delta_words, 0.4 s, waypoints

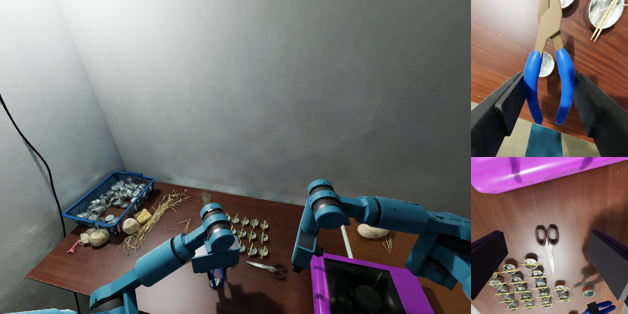R 206 636 365, 0 100 1, -41 1 -91, 72. L -62 703 351, -1 100 0, 98 1 22, 42. Base. Camera 776, 0 56 83, 100 0 0

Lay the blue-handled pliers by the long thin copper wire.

R right 0 tipaway 0 L tipaway 0 close 3 B508517515
